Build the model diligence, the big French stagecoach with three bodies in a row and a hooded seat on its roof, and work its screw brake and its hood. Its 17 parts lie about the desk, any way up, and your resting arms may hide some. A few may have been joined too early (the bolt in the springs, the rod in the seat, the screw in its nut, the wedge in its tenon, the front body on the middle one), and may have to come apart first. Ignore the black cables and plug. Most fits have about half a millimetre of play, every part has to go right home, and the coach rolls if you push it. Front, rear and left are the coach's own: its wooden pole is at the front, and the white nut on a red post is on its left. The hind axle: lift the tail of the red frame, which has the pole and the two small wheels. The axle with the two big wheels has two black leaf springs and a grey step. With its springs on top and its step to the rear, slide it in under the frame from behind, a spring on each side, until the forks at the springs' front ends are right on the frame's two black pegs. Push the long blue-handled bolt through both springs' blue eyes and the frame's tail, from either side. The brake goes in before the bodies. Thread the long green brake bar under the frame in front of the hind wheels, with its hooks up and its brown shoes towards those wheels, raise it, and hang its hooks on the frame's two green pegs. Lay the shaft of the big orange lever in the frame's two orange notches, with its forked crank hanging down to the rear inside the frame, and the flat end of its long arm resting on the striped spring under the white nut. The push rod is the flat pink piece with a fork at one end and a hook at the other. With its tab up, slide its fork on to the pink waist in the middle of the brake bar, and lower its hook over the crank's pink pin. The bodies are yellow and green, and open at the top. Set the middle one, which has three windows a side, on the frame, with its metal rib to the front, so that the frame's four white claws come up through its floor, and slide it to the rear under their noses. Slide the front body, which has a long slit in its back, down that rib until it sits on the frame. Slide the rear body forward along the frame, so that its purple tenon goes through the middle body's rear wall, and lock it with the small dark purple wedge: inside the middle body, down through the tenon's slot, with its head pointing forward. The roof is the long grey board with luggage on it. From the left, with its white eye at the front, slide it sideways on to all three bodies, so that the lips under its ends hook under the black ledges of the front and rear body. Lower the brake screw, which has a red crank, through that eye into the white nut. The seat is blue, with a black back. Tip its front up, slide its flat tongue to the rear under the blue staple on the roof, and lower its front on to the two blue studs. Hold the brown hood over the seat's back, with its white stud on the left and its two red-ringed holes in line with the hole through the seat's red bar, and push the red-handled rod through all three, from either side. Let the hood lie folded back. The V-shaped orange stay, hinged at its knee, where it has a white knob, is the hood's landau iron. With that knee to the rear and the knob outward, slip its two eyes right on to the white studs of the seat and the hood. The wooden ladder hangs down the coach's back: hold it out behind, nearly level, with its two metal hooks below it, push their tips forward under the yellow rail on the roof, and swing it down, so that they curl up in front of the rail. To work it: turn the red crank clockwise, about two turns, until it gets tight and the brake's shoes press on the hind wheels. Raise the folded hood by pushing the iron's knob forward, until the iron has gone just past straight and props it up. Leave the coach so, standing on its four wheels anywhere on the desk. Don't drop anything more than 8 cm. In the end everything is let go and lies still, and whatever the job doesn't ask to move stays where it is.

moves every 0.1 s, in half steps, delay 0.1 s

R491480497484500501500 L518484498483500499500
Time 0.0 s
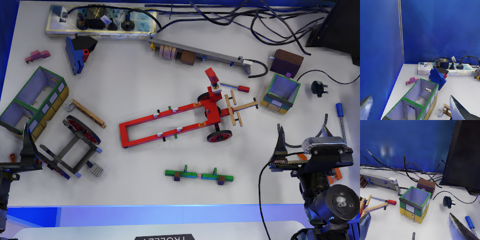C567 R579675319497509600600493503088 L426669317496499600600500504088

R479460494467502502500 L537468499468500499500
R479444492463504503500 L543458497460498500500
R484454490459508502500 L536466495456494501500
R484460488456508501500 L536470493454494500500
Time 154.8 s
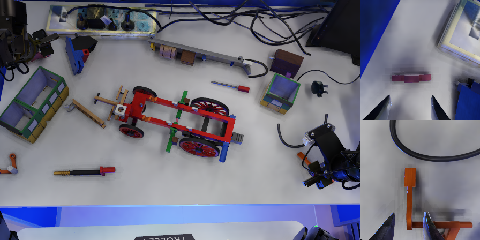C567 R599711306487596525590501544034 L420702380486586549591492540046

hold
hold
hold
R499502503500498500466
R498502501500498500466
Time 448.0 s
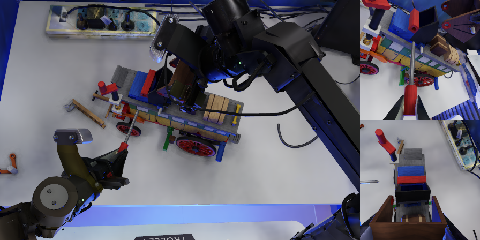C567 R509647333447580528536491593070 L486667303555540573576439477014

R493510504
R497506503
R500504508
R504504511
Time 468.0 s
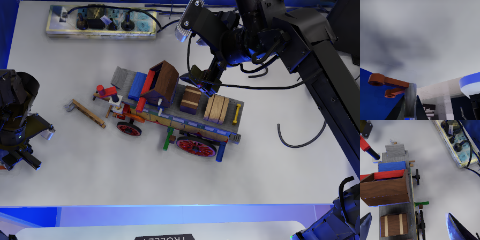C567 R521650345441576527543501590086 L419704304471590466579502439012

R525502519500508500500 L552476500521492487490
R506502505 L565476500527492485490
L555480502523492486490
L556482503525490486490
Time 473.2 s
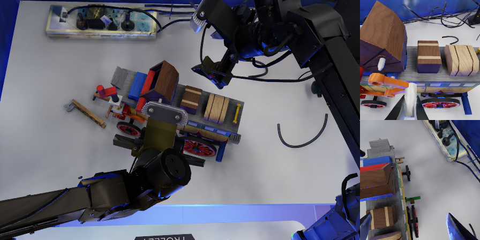C567 R524650347442576529546501589086 L508668317525550583596498472012

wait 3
L500502500
L501502504
L502500508
L503502510
L505504509
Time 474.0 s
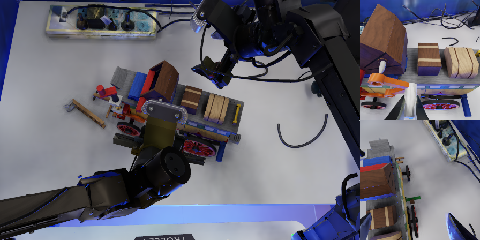C567 R524650347442576529546501589086 L509668318526550583596498472012

L505504509
L505502509
L505502509
L506500511
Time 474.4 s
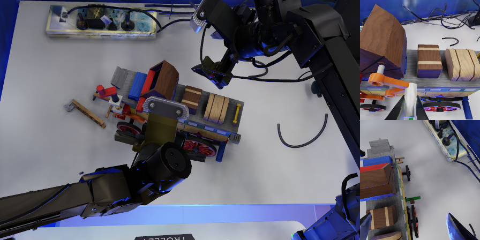C567 R524650347442576529546501589086 L509668320525550583596498472012

L506500513
L504500513
L504500513
L506500513
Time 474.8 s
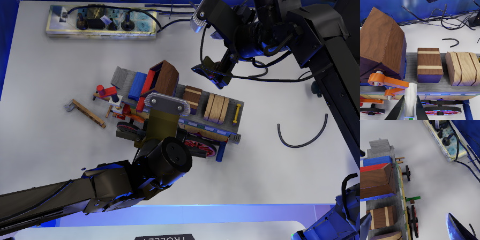C567 R524650347442576529546501589086 L510668322526550583596498472012

L506500513
L506500513
L505500509
L504500505
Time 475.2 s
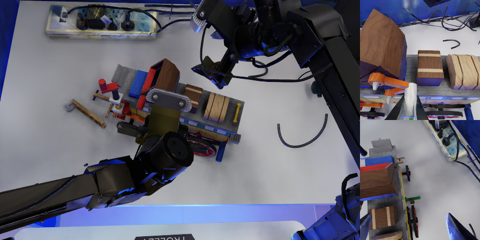C567 R524650347442576529546501589086 L510668323525550583596498472012

L504500505
L504500505
L504500505
L504500505
L501500497
L498502492
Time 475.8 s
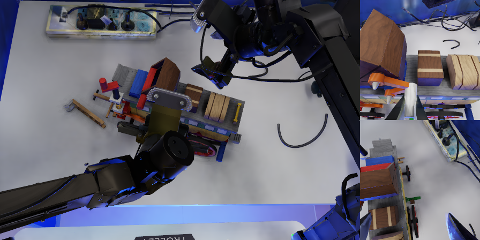C567 R524650347442576529546501589086 L510668324525550583596499472012

L498502492
L498500494
L499500496
L499500496
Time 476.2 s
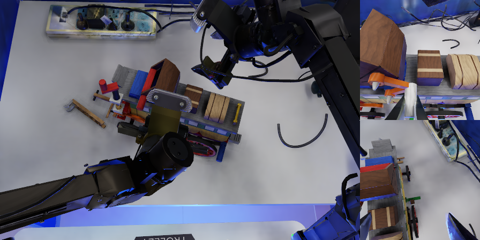C567 R524650347442576529546501589086 L510668323525550583596499471012

L499500496
L499500496
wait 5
L497500499502500499526
L497500499502500499526
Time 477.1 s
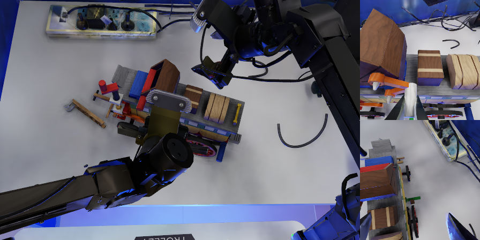C567 R524650347442576529546501589086 L510668323526550583596498472018

L500500500500500500520
hold
hold
hold
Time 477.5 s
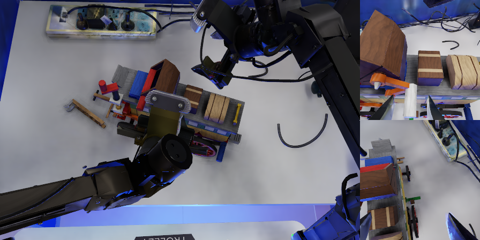C567 R524650347442576529546501589086 L510668323526549583596498472037

hold
L495492483
L489480466
L489476466
L489484478
L491492486
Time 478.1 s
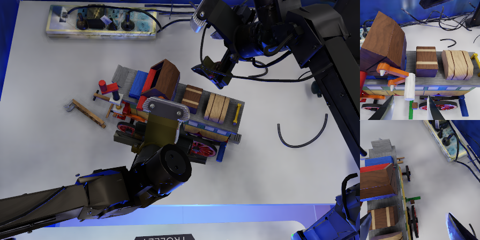C567 R524650347442576529546501589086 L509665317526550583596498471037

L492492488
L492490488
L492488488
L494490489
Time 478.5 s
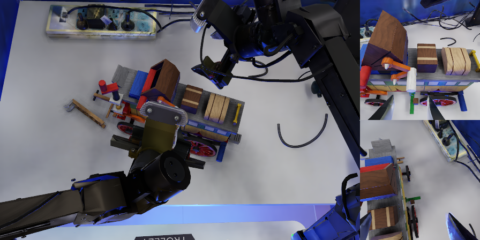C567 R524650347442576529546501589086 L508663315526550583596498471037

L496494493
L497498497
L496498501
L496496501
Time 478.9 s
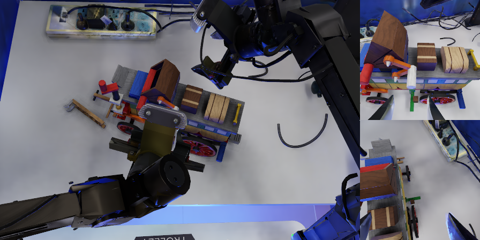C567 R524650347442576529546501589086 L507663314526550583596498471037

L498496501
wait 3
L479486519495496497495
L461472537491492492495
L452466547490490488500
L472484525491496492500
L471486522491496492500
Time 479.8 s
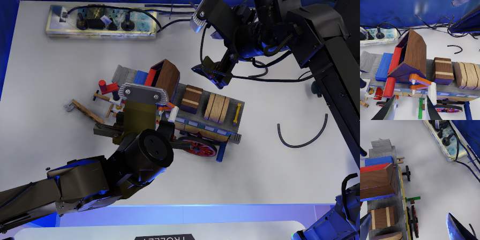C567 R524650347442576529546501589086 L499657322522551583597492479033

L463478528490496488500
L449466539491492486500
L471480522493496490500
L471484515493498492500
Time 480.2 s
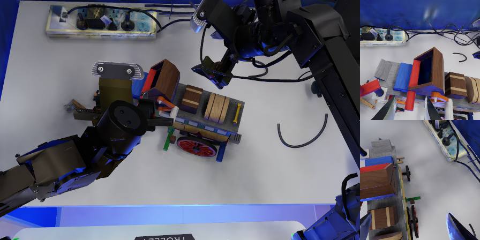C567 R524650347442576529546501589086 L491651328521553582598484485033

L458478520493496490500
L444466528493492485500
L467478515494496489500
L468484510493498490500
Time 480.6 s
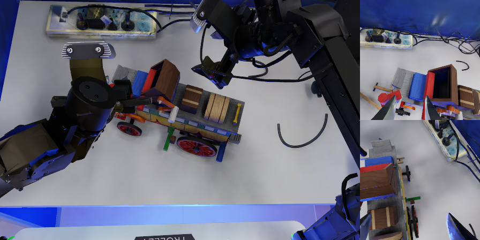C567 R524650347442576529546501589086 L481646332520554582597477492033

L456478512492496488500
L442466516493492485500
L468478506496496489500
L467484502494496489500
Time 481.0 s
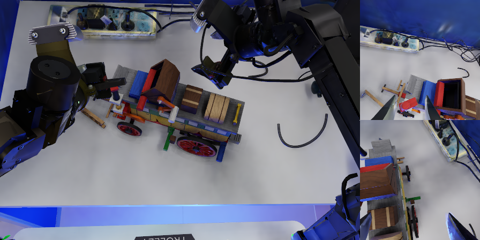C567 R524650347442576529546501589086 L472640335519554582595469498033

L454478502493496485500
L438466503495492483500
L466478500496496487500
L467484496494496487500
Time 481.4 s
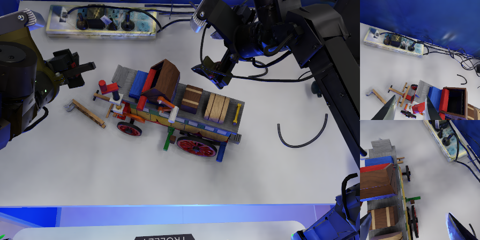C567 R524650347442576529546501589086 L461635336518555582592461506033

L453482492491494484500
L438470490491488480500
L468482493495496485500
L468492491490494482500
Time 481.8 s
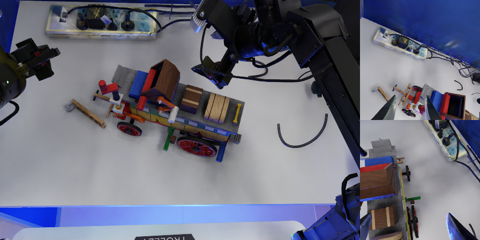C567 R524650347442576529546501589086 L450630334517556581587453514033

L452490488486488475500
L461490489490490480500
L477506495485492480500
L477516499480490475500
